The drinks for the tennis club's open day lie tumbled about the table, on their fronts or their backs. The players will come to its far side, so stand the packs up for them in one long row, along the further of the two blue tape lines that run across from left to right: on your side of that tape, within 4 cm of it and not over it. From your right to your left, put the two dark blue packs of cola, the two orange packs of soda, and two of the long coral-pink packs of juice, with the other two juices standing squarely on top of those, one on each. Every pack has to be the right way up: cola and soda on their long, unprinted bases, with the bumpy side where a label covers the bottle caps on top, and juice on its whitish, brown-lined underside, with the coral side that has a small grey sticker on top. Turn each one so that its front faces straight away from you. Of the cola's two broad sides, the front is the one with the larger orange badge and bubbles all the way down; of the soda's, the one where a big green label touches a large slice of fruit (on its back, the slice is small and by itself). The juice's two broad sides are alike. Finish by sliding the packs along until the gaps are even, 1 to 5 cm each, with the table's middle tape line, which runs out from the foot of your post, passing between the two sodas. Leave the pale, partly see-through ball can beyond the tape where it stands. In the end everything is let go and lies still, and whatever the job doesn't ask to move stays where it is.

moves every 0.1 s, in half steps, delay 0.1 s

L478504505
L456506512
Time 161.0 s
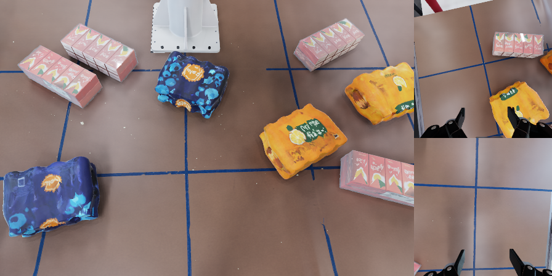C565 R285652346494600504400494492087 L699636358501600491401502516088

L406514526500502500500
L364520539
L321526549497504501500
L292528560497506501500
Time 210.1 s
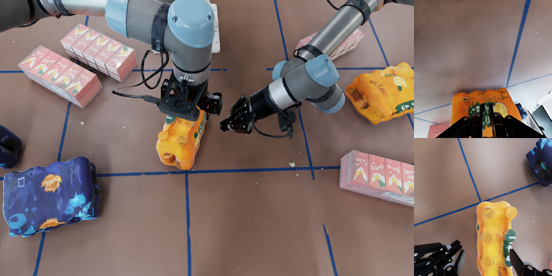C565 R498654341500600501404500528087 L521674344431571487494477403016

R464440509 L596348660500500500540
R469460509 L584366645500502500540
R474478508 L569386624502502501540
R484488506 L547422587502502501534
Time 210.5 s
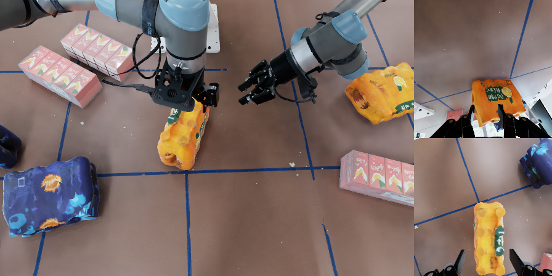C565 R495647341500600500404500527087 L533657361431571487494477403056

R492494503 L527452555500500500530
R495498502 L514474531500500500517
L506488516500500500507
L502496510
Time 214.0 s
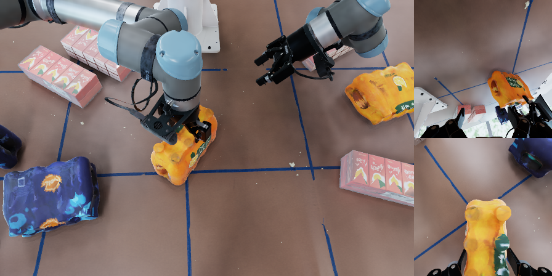C565 R494663330501600500417501556080 L542649371430571489489474404088

R495500442501550503490 L726514538452574484495
R493500441499550502490 L744514542442588481490
R493500441499550502490 L754514544436598480490
R493500441499550502490 L751514545433604479490
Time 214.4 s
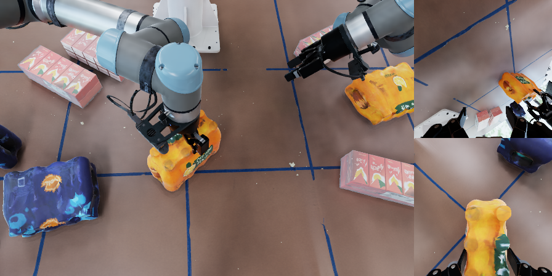C565 R494663324501600501429500570080 L564650374432573494466461414083

R495500442499552502490 L747514545431608478490
R495500442499552502490 L734512544433608479493
R494500444499550502490 L722512540435606478493
R494500444499550502490 L714512539435602478500
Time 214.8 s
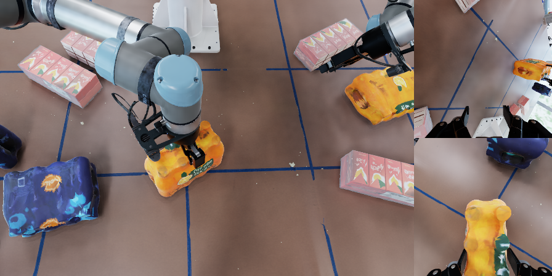C565 R494663317501600500447500585080 L597652379439579501428446456073

R494500444500548500490 L709512536437602479500
R492500443500546500490 L709512536437602479500
R493500441500546500490 L709512536437602479500
R493500441499544502490 L713510538434604480500
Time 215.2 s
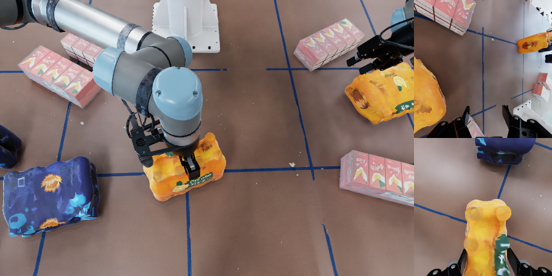C565 R494663311501600500462500593080 L618653382446584503416447496071

R495500442501542503490 L719510539434606480500
R495500442501540503490 L730512539433606479500
R495500442501538503490 L741514543433608479500
R493500441499534502490 L754514544433606477500
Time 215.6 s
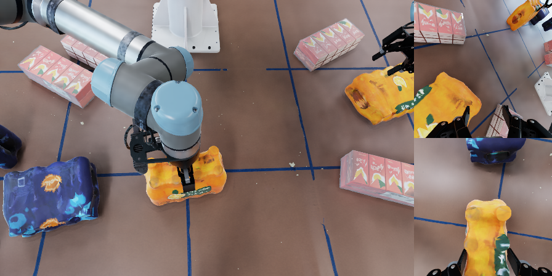C565 R494663304501600500481500598080 L643654386455589500420460545071

R493500441499532502490 L762514546433606477500
R493500441499524502490 L766514548437598479500
R493500441500518500490 L766514548442592481500
R494500444500512500490 L734514544452576484500
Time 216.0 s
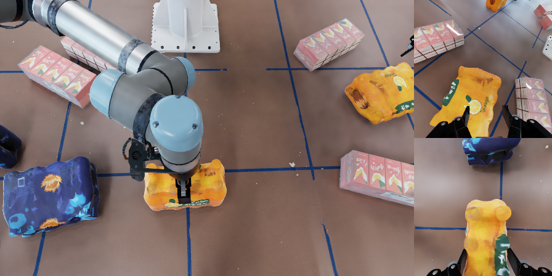C565 R494663298500600500492500600080 L665655389460592495438477575071

R493500446500506500490 L703512540462562486500
R493500459 L649510532473544491500
R494500471 L596508522483526494500
R493500481 L551504514492514498500
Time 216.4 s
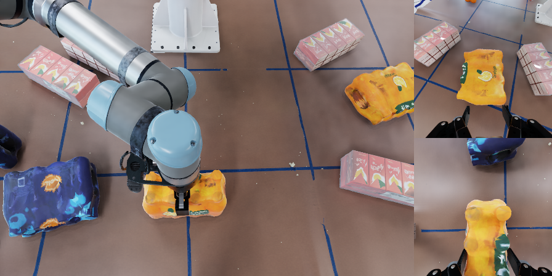C565 R494663292501600501497500600080 L691657393464593489461496592071

R494500488 L525504508496506500500
R495500493 L511502505
R495500493 L505502503
R494498495
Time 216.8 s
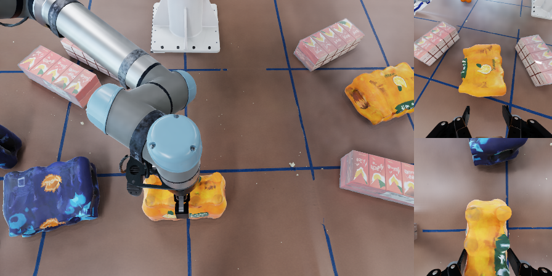C565 R494663291501600501496499600080 L697657395464593488467500594071

R494498495
R494498495
R494498495
R494498495
R494498495
R494498495
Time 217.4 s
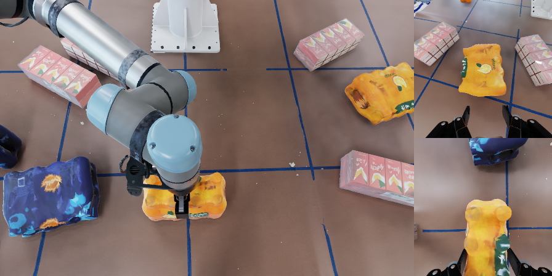C565 R494663291501600501496499600080 L697657395464592487467500594071

R494498495
R494498495499502502514
R494498495499502502507
R494496495499502502507
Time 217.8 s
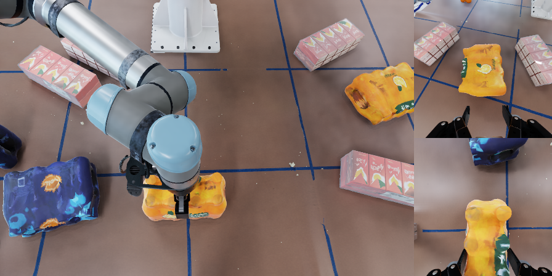C565 R494663291501600501496499600080 L697657395464592487467500594071

R494496495499502502507
R495464496
R497434496
R498414495
